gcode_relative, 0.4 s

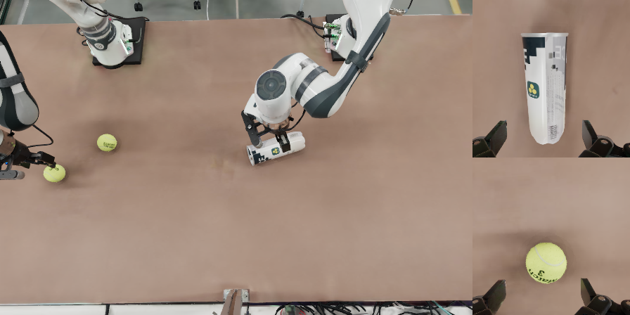R 551 -667 106, 0 0 -100, 1 -100 0, 85. L 468 166 146, -7 18 -98, -95 -33 1, 85. Camera 864 34 1031, -34 -2 -94, 1 100 -2

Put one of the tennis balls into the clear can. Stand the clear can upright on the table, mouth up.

T1 G91 G1 X-0.1 Y-0.6 Z-0.4
T2 G91 G1 X0.2 Y-0.6 Z0.4
